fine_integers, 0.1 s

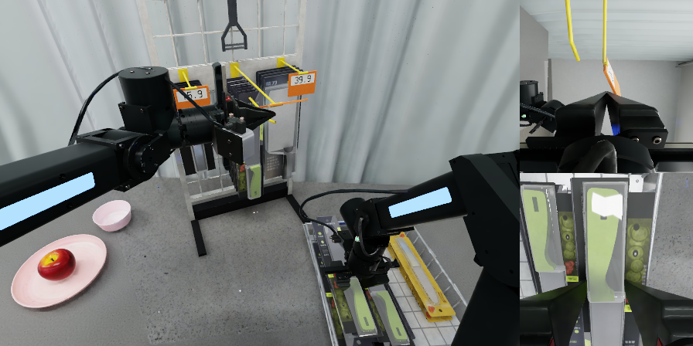R 273 -227 111, 4 0 -100, -3 100 0, 42. L 358 -32 517, 31 -95 -2, 2 -1 100, 0. Camera -57 3 709, 80 -4 -60, -6 -100 -1
27282,-22682,11132,-469,30999,44,4165,35842,-3193,51653,15724,2621,2291,0

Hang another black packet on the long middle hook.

28010,-20338,16758,-892,28124,49,0,35857,-3182,51651,15724,2624,2297,0
